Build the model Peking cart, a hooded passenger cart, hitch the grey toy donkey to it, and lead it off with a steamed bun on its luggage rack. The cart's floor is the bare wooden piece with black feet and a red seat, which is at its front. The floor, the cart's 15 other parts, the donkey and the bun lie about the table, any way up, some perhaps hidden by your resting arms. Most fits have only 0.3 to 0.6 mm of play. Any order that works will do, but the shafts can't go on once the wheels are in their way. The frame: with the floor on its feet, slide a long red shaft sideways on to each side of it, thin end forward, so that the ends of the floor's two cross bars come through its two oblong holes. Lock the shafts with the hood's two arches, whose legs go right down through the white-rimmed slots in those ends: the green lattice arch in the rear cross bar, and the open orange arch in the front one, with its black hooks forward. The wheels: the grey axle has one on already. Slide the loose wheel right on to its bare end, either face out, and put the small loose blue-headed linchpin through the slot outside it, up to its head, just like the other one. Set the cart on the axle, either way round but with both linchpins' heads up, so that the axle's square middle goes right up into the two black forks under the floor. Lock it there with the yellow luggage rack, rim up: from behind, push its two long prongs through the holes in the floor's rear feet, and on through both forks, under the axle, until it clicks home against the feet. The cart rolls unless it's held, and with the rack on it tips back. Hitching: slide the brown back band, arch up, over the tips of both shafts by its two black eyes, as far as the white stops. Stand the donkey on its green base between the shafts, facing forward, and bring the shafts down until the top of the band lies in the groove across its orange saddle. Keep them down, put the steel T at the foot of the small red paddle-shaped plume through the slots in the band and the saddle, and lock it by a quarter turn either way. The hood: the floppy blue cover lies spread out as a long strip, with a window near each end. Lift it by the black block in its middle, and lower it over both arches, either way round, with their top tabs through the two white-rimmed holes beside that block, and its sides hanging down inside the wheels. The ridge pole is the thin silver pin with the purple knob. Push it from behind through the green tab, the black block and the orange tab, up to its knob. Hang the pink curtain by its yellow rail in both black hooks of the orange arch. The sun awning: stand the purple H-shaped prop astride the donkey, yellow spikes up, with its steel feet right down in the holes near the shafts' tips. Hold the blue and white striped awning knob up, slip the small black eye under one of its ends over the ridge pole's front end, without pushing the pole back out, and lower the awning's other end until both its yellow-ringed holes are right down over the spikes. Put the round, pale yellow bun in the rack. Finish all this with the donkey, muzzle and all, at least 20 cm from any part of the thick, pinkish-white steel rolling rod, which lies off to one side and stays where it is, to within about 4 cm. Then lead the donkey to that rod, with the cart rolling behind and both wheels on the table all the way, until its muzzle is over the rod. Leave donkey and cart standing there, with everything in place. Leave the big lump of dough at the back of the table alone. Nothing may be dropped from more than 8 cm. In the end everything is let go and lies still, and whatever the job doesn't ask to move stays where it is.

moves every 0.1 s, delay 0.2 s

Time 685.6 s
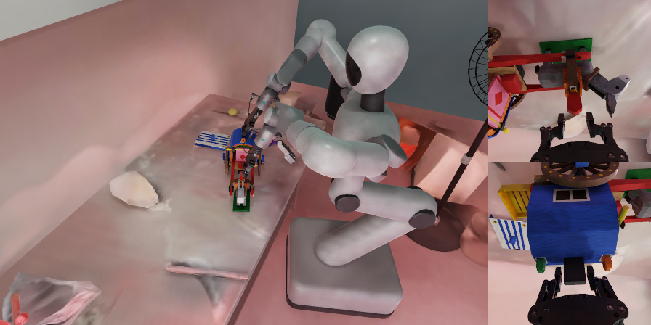C541 R505693532450587502496500400038e587611589 L506703477457590502494499400034e556618405

R504481499
R505480499
R503486499
R501493499
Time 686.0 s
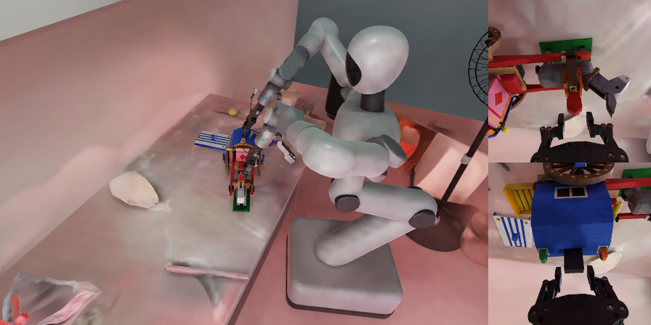C541 R507687532451587502495500400038e589609590 L506703477457590502494499400034e556618405

R500498500
R500498500
R500498500
R500498499
R500498499
R500498499
R500498499
R500498499
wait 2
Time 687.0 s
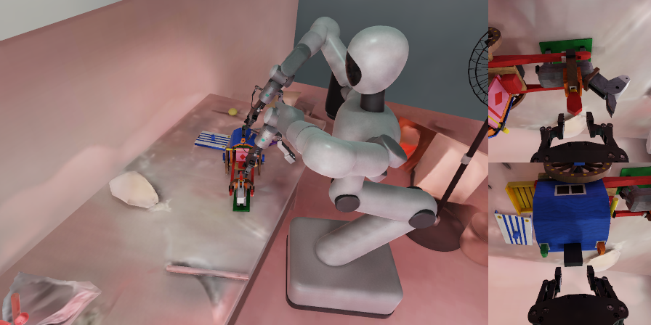C541 R508686532450587502496500400038e591609591 L506703477457590502494499400034e556618405

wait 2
R503500509496507499493
R506500517491514498493
R507501522490517498495
R508502522491517498500
R508504522491517499500
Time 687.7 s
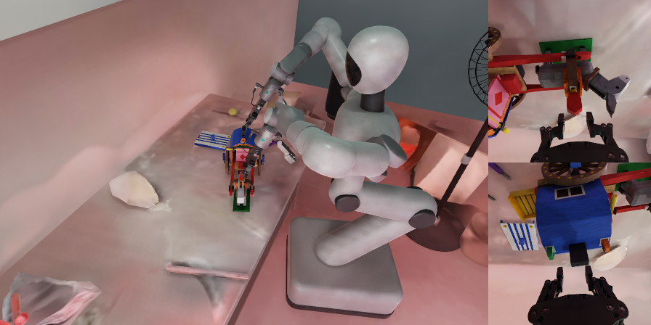C541 R510686537452588501480490403032e594611594 L506703477457590502494499400034e556618405

R508505522490517499500
R509506521490517498500
R508506521491517498500
R508507522491517498500
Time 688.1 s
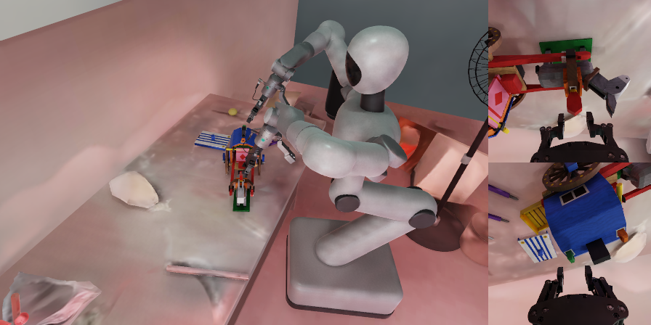C541 R513687545454589500457478413032e600615600 L506703477457590502494499400034e556618405

R509508522491517498500
R509509522491517498500
R508509521491517498500
R508509521492517498500
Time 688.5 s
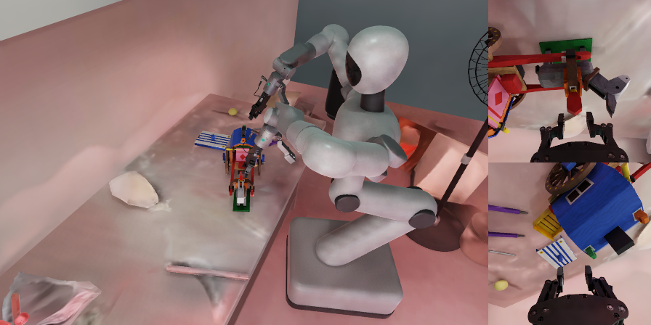C541 R517690553456590500437469429032e606620605 L506703477457590502494499400034e556618405

R509510521492517498500
R509511521491518497500
R509511521491518497500
R508511522492518498500
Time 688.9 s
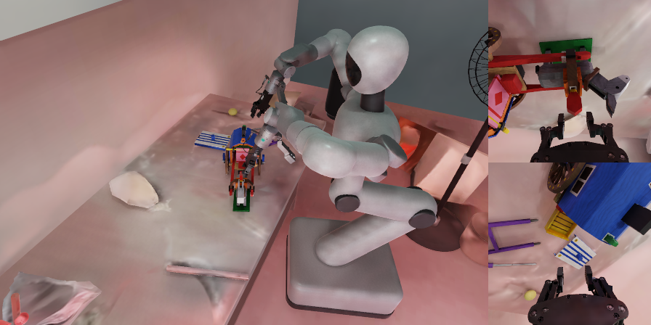C541 R520694561459591499421464451032e612627609 L506703477457590502494499400034e556618405

R508511521492518498500e514523509
R509512520492518498500e513523508
R509514520492518498500
R509514520492517497500
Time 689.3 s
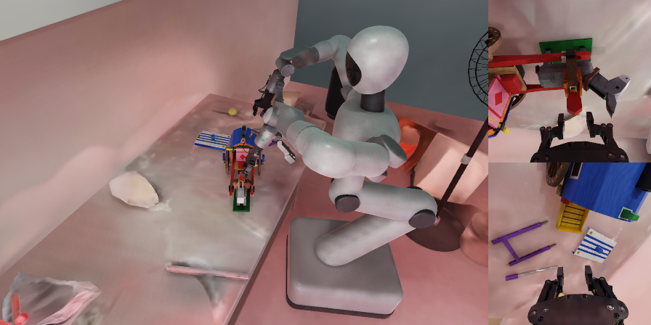C541 R523697570461592499410462478032e617634613 L506703477457590502494499400034e556618405

R509515521492517497500
R509515522493518497500
R509516522493519497500
R509516521492519498500
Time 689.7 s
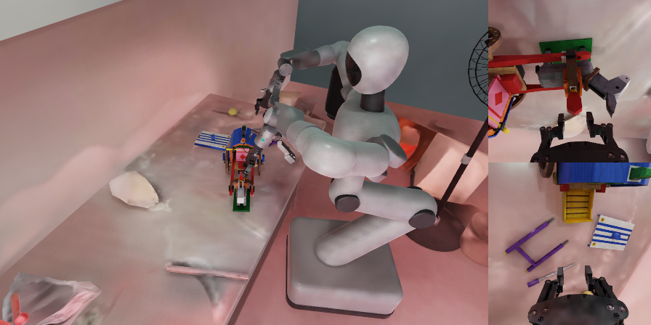C541 R527702578464593499407464504032e623640614 L506703477457590502494499400034e556618405

R509516522492518498500
R509517522493518497500
R509517522493519497500
R509518521493518497500
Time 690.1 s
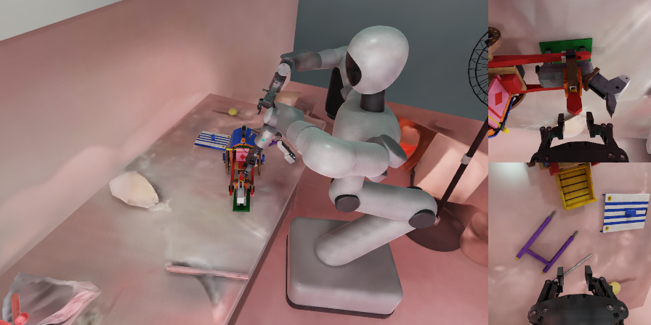C541 R530708586466594498411468532032e628646615 L506703477457590502494499400034e556618405

R509518522494518497500
R510519522494519497500
R510519521494519497500
R510520522494519497500
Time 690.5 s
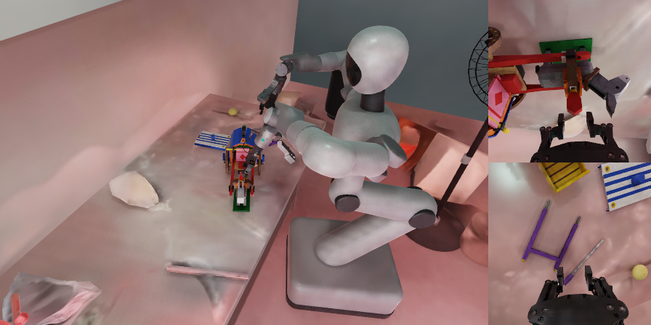C541 R533714594468595498422475557032e632650615 L506703477457590502494499400034e556618405

R510520522494518497500
R510521522494519497500
R510521522494519497500
R510522522495519496500e504498500
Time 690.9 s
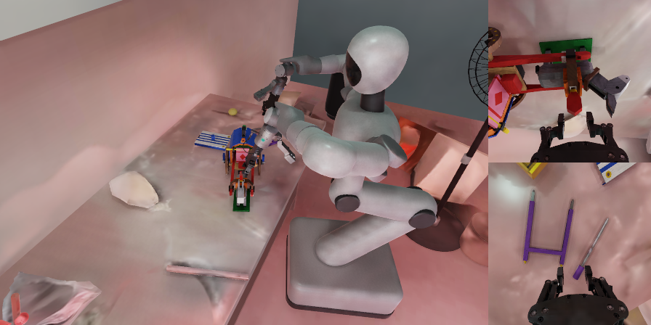C541 R537721602471596497439484577032e635652615 L506703477457590502494499400034e556618405

R510523523495519496500e502496500
R511523522496517496500
R510521519497514497500
R508517515497512498500
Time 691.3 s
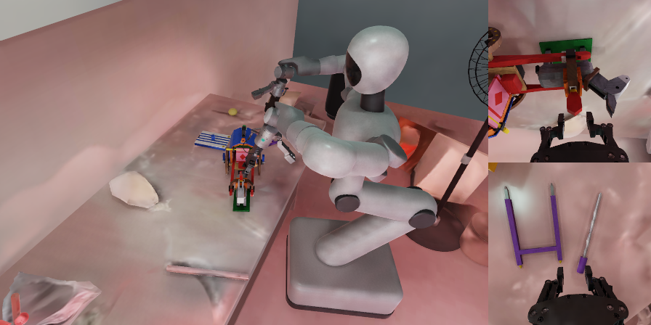C541 R540729610474596497461492592032e636653614 L506703477457590502494499400034e556618405

R506511509498507498500
R505509508499505498500
R504509507499506499500
R504509508499506499500
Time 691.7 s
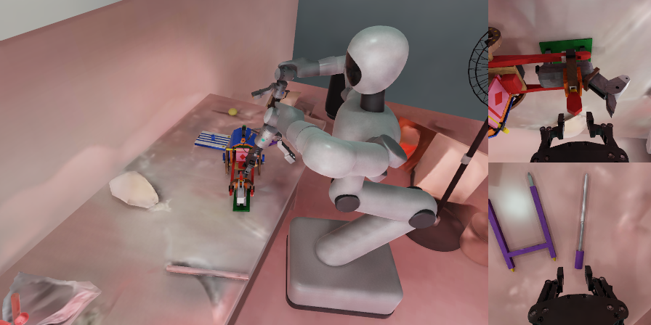C541 R542734614475597496471496596032e636653614 L506703477457590502494499400034e556618405

R504507507499505499500
R503506507499504499500
R503506506499504499500e498495500
R503507506500504499500
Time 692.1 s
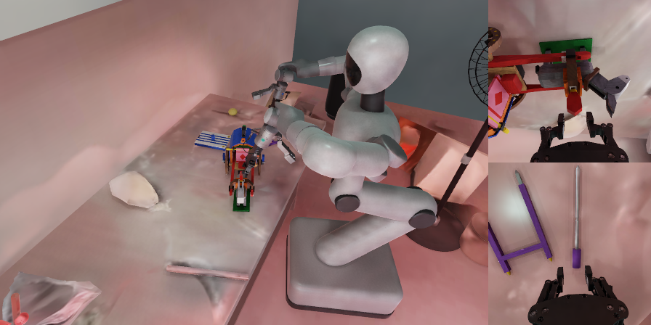C541 R543736616476597496478498598032e636653614 L506703477457590502494499400034e556618405

R505509506500504498500
R504506504500503499500
R502503503
R502502501
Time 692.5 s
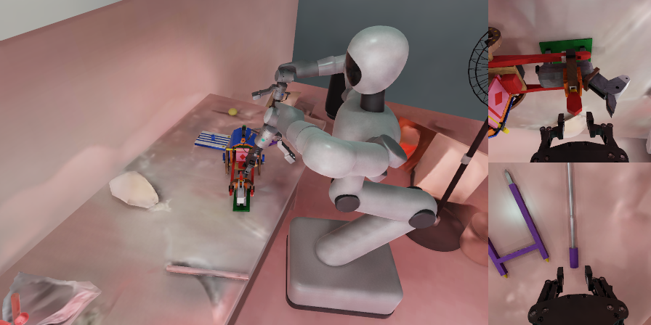C541 R543738618476597497483499599032e635652614 L506703477457590502494499400034e556618405

R502502501
R502502501
R502502501
R502502501
R502502501
R502502501
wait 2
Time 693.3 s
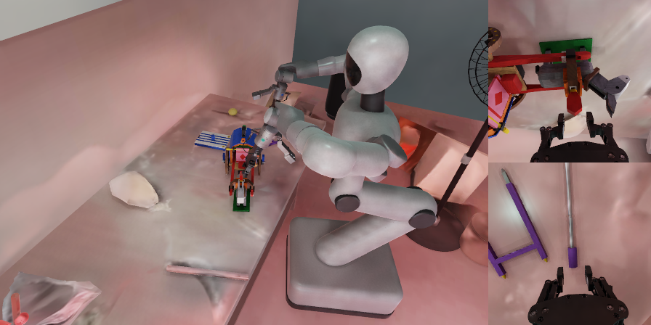C541 R544738618477597497483499599032e635652614 L506703477457590502494499400034e556618405

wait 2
R498509499499499499500
R496517499
R498514499
R499512500
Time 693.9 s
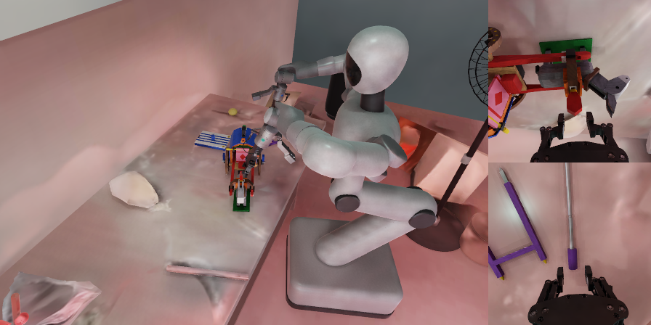C541 R543742618477597496483500598032e634651615 L506703477457590502494499400034e556618405

R497511500
R498511500
R498509499
R499506499499499500500
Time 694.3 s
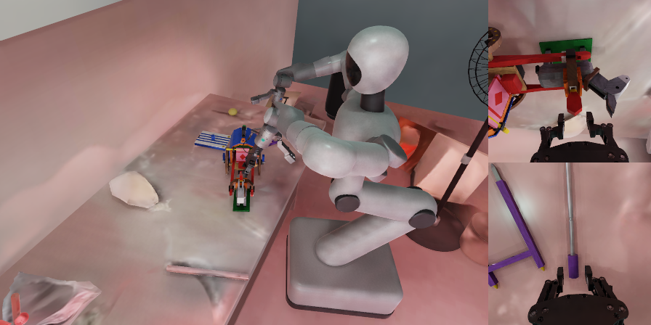C541 R542746618477597496483500598032e630650615 L506703477457590502494499400034e556618405

R499505500
R499506500
R499505499
R499505499
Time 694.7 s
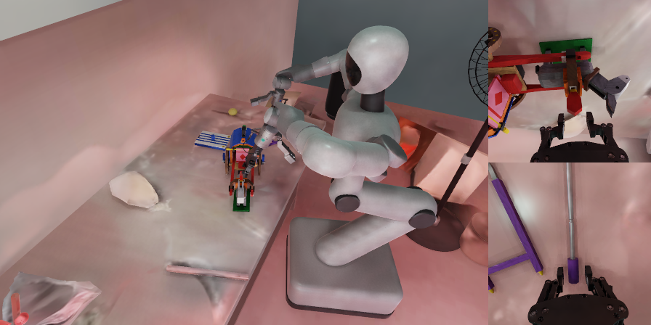C541 R541749618477597495482501598032e629649615 L506703477457590502494499400034e556618405

R498505500
R499504500
hold
hold
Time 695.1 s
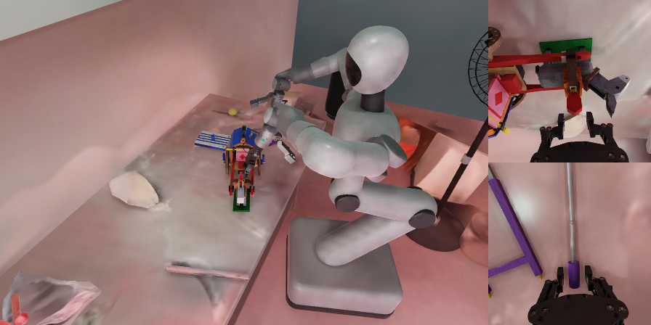C541 R541751618477597495482501598032e627649615 L506703477457590502494499400034e556618405

R499500499500500500468
R499500499500500500468
R499500500500500500480
R500500500500500500486
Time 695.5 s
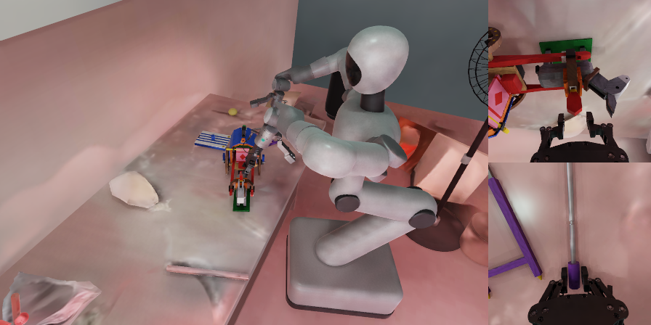C541 R541751617477597495482501598015e627649615 L506703477457590502494499400034e556618405

R500500500500500500486
R500500499500500500486
hold
hold
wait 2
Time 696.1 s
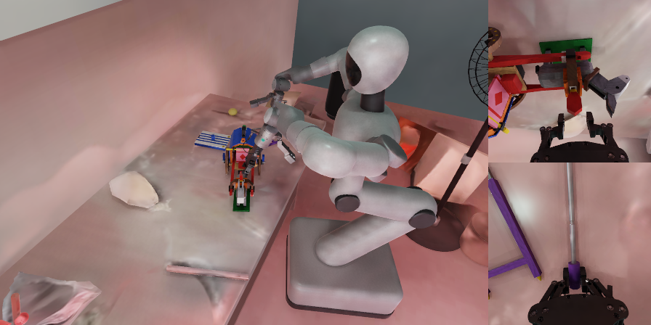C541 R541751617477597495482501598015e628649615 L506703477457590502494499400034e556618405

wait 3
R496485498503497503490 L500499506504495496500
R493471495507494507490 L500497511508491492500
R490473494505495508490 L498496509506493494500
R489480492505494510490 L498496509506492494500e501492508
R488483492508491511490 L500496512509490491500e501491509
R486482489509490513490 L496493512509488491500
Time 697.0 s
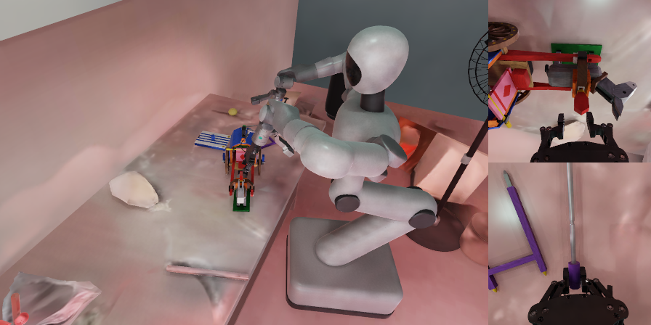C541 R539742616468595502474490596015e635652614 L507702481467594507506509401034e555619406

R486482490509490513490 L497495513509488490500
R488483490509490513490 L498496515510489489500
R488483490509490513490e514499497 L498495514510489489500
R489484489509491512490e512497497 L498495514510488489500e498501504
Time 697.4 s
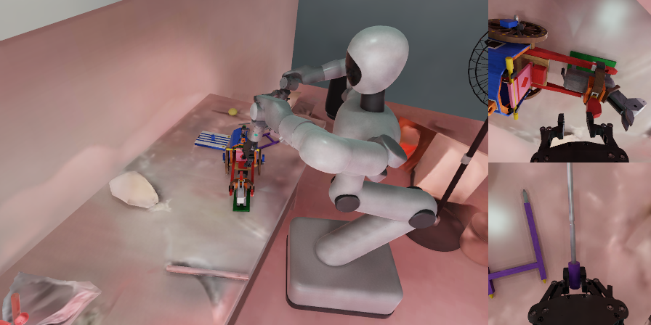C541 R533736613451587509464471589015e642654613 L507700487480597516524520405034e554618408

R491486490510491511490 L498495515510488490500e498500505
R490486490510490511490 L497495513509488490500
R490485490509490512490 L498496513510488489500
R490486489509490512490 L498496514510488489500
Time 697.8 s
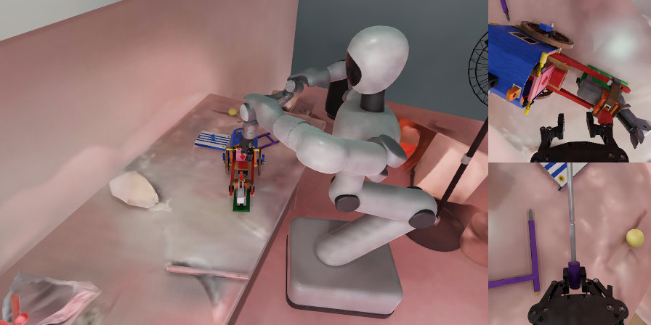C541 R528729609435575513459452578015e647654612 L507697493492596527543528414034e553620409

R491487490509490511490 L498496513510488490500
R491486490509490511490 L498495513510488490500
R491486491510491512490 L498495514510488489500e498506500
R491487490510491512490 L498495514510488489500e498506500
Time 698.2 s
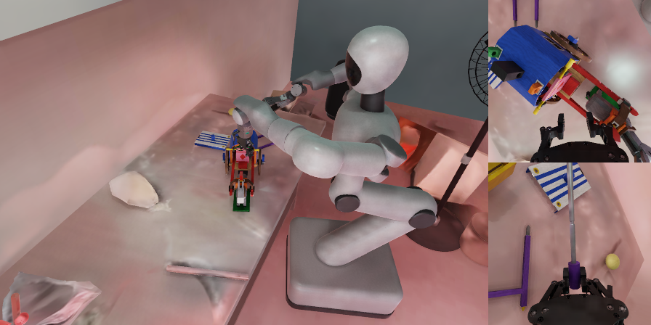C541 R523722605422561512459435564015e650655611 L507695499501592540562531427034e551624409

R491487489509490511490 L498497513510488490500
R490486490509490511490 L498496513510489489500
R490487491509491511490e494492502 L498495513510489489500
R490488491510491511490e492492503 L498495514510488489500
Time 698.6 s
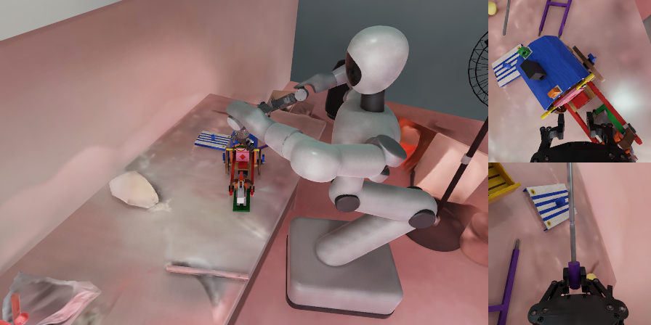C541 R519715601411544508464420547015e651654611 L507693505507584554577529443034e550627408

R490488490510490511490 L498496513510488489500
R490487491510490511490 L498496513510488489500
R490487491510490511490 L498495513510488489500
R490487491509490511490 L499495513510488489500
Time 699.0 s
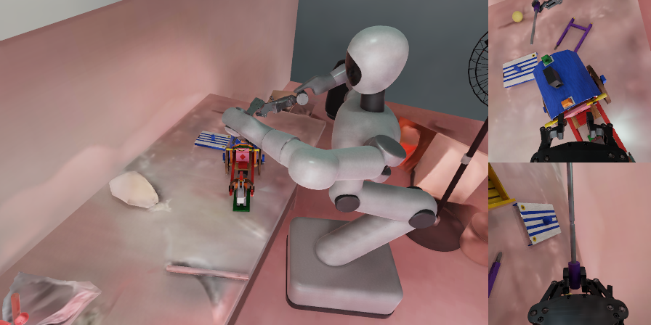C541 R514709597404528500474408530015e648652612 L506690512510574566590523462034e549632407

R490487491509490511490 L500496514510489489500
R490488492509491511490 L500497513509490490500
R491490492508493509490 L500497511508491491500
R493493493507494507490 L501498508506493493500
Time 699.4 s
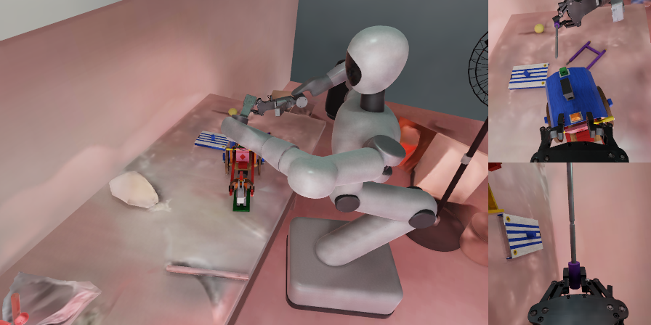C541 R510702593401512489487402515015e644652613 L506688518508563578597512479034e549637404

R495494494505495505490 L501499506505495495500
R496496495504496504490 L500499505504496496500e500511495
R496496495503497504490 L500499504503496496500
R497497496503497503490 L500499504503496496500
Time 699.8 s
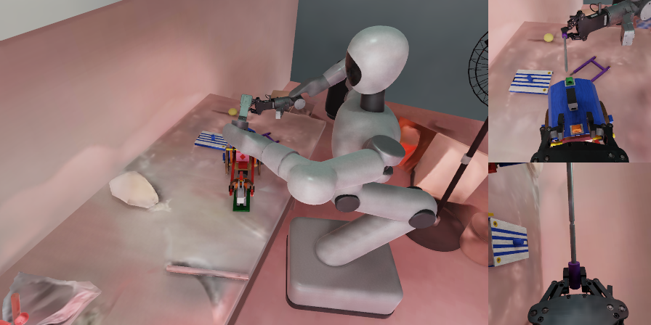C541 R508699590402504483495400506015e640651614 L506687521506556583599506488034e549640403

R497497496503497503490 L500498503503497497500
R497496496503497503490 L500499503503497497500
R497497495502497503490 L500499503503497497500
R498498498
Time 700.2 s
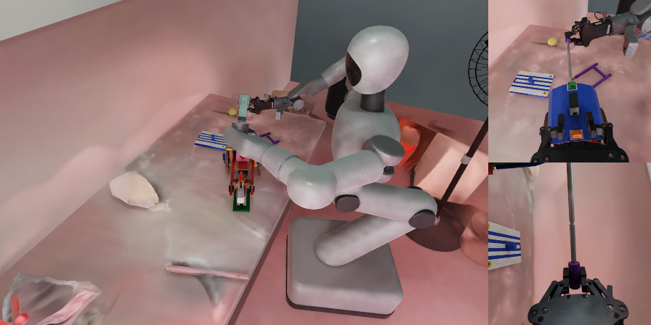C541 R507698588402501479499400502015e638651614 L505686522505552585600502493034e549643402

hold
hold
hold
L501506507
